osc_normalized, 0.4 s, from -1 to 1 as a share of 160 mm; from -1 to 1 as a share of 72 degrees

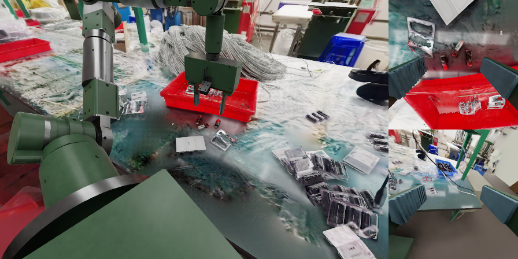R 263 -473 322, 93 -2 -37, 10 -95 29, 86. L 457 363 93, 0 0 -100, -33 95 0, 85. Base. Head 49 41. Camera 118 43 399, 49 57 -66, 76 -65 0

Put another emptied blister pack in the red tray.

[0.000, 0.000, 0.000, 0.000, 0.000, 0.000, -0.99, 0.013, -0.082, -0.041, 0.009, -0.008, -0.041, -0.99, 0.000, 0.000, 0.002, 0.000, 0.000]
